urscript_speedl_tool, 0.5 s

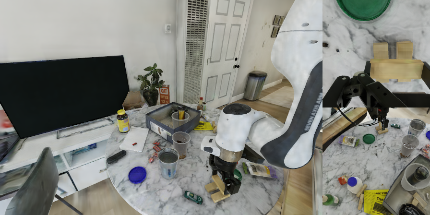R 225 518 337, 3 100 0, 25 -1 -97, 74. Camera 567, -1 44 90, 100 3 0

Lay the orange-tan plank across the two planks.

speedl(in_tool([-0.001, 0.001, 0.025, 0.00, 0.00, -0.01]), a=5)
rq_move(159)
